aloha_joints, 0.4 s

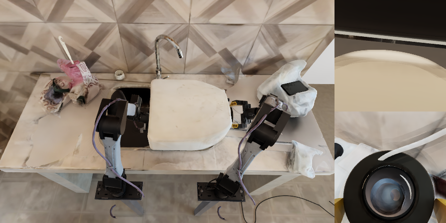R joints -33 121 85 -60 -46 41, 375 -329 73, 33 65 -68, -88 -5 -47, 90. L joints -7 120 62 -21 68 -108, 339 36 48, -4 -93 -37, 99 0 -11, 27. Camera -184 8 979, 54 1 -84, 1 -100 0
[-0.117, 2.103, 1.085, -0.374, 1.193, -1.887, 0.29, -0.577, 2.118, 1.479, -1.051, -0.809, 0.710, 0.96]

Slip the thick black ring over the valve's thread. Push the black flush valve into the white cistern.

[-0.117, 2.102, 1.085, -0.374, 1.194, -1.889, 0.13, -0.560, 2.126, 1.440, -1.017, -0.845, 0.743, 0.75]
